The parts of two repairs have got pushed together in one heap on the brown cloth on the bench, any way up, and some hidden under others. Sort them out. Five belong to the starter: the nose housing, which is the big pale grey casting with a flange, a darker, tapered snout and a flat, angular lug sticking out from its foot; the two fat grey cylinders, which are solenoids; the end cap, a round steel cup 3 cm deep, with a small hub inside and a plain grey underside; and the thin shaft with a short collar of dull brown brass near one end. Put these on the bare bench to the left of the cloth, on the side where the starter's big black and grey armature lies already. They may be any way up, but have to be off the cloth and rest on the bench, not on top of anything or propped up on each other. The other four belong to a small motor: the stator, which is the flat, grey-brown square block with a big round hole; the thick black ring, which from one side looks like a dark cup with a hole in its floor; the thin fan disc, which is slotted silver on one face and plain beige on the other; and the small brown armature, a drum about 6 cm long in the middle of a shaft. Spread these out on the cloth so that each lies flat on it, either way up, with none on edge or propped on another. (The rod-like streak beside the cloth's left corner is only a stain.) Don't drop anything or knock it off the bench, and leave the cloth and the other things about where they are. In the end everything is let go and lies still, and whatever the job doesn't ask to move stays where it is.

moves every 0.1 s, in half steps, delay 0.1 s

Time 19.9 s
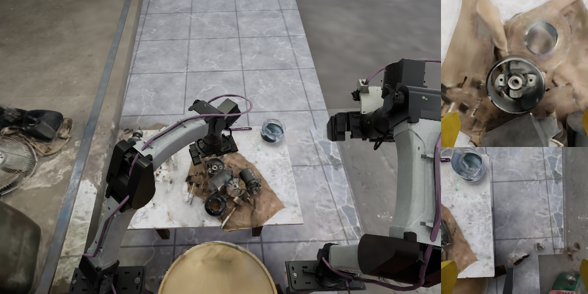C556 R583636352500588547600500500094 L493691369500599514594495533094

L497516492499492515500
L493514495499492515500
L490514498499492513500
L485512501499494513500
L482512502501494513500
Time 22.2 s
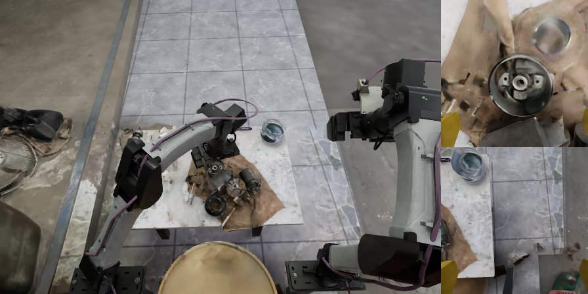C556 R583636352500588547600500500094 L493694368492599513593503537094

L502494501
L502494501
L502494501
L502494501
L501520503
L500542506
L500558506
L505554510501500496500
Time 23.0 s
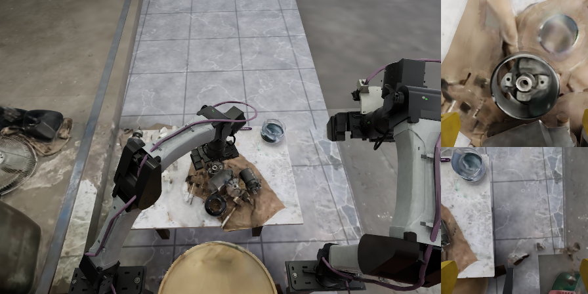C556 R583636352500588547600500500094 L492698367491599512593504537094

L508546514502500494500
L508540514
L506536513
L502536511
L498536510
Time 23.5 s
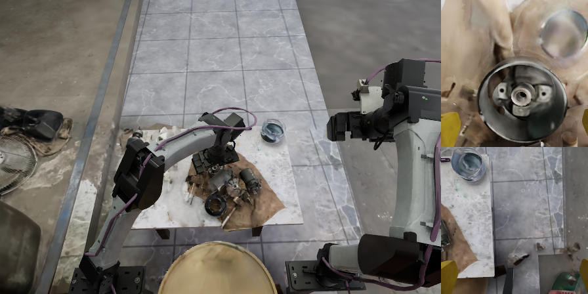C556 R583636352500588547600500500094 L493703368493599514593501537094

L497538507
L495540507
L495538507
L493534506
L494532504
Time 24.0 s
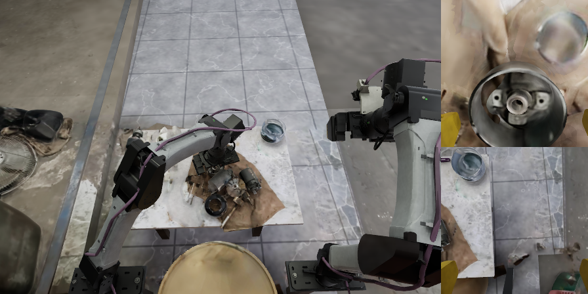C556 R583636352500588547600500500094 L493705369495599515593499537094

L493532502495502502500
L494532500494502504500
L494532500494502504500
L494528500495500502500
L496526500
